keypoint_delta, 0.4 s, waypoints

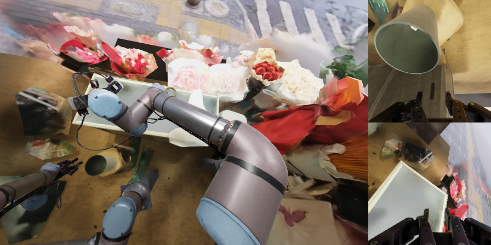R -364 515 271, -57 68 46, -14 -63 76, 32. L -728 987 -66, 42 68 60, -87 11 48, 45. Camera 773, 10 96 27, 99 -11 0

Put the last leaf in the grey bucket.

done
